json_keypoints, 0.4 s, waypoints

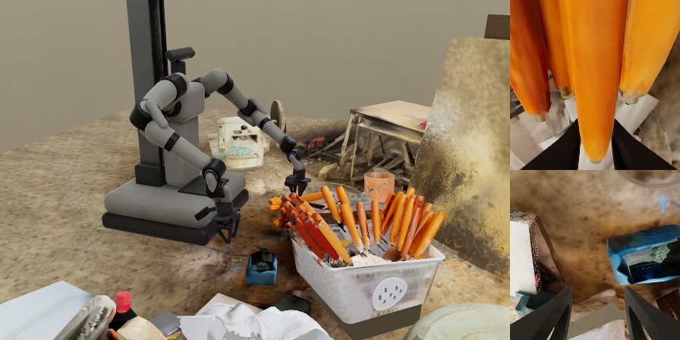R 356 -379 190, 18 0 -98, 1 100 0, 44. L 430 237 100, -4 -10 -99, -99 17 2, 25. Camera 897 -1664 941, -31 89 -34, 94 33 0
{"right": {"points": [335.0, -379.7, 307.7, 355.7, -411.2, 189.4, 356.4, -347.7, 189.7]}, "left": {"points": [435.2, 249.3, 219.3, 408.1, 240.5, 100.6, 452.4, 233.0, 99.5]}}

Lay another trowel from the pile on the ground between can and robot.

{"right": {"points": [334.9, -379.9, 307.6, 355.6, -411.7, 189.4, 356.5, -347.7, 189.6]}, "left": {"points": [435.4, 246.1, 247.7, 420.4, 235.2, 128.7, 440.1, 231.6, 128.3]}}
